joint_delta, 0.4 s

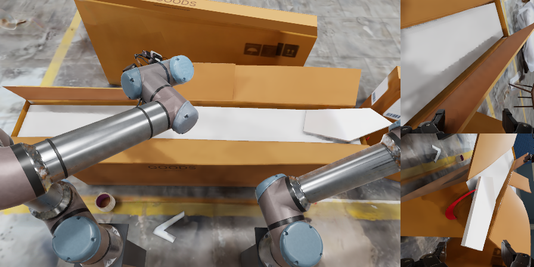R joints 16 -36 41 -42 -57 -60, 437 -831 783, 35 79 -51, 31 42 86, 75. L joints 43 -88 107 -90 -45 -25, 523 229 865, 37 65 -67, 33 58 75, 78. Camera -89 -29 1567, 51 1 -86, 2 -100 1

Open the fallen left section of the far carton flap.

R555537471514442462499 L555571407466516577499
